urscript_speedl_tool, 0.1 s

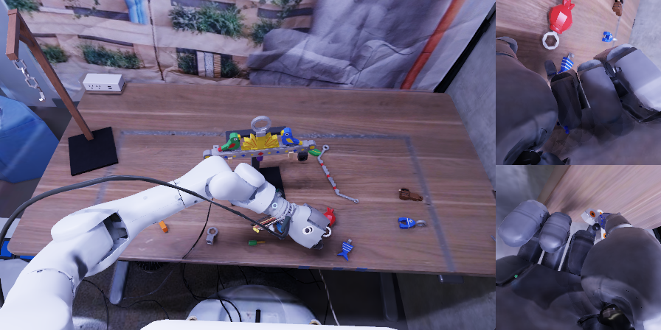R 682 820 299, 0 76 65, -100 1 0, 7, tips -43 -157 234, -43 -170 235, -19 -135 143, 4 -133 146, 21 -137 140. L 168 829 364, 35 73 59, 90 -8 -44, 43, tips -84 140 217, -84 193 218, -35 141 113, -14 141 110, 7 145 107. Camera 881, 0 81 58, 100 0 0

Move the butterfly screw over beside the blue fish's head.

speedl(in_tool([-0.008, 0.087, 0.012, 0.06, -0.08, 0.17]), a=5) # right
rq_move(255) # right
set_thumb([0.000, 0.000, 0.000]) # right
set_index([0.000, 0.000, 0.000]) # right
set_middle([0.000, 0.000, 0.000]) # right
set_ring([0.000, 0.000, 0.000]) # right
set_little([0.000, 0.000, 0.000]) # right
speedl(in_tool([-0.012, -0.078, -0.040, 0.14, -0.06, -0.25]), a=5) # left
rq_move(131) # left
set_thumb([0.000, 0.000, 0.000]) # left
set_index([0.000, 0.000, 0.000]) # left
set_middle([0.000, 0.000, 0.000]) # left
set_ring([0.000, 0.000, 0.000]) # left
set_little([0.000, 0.000, 0.000]) # left
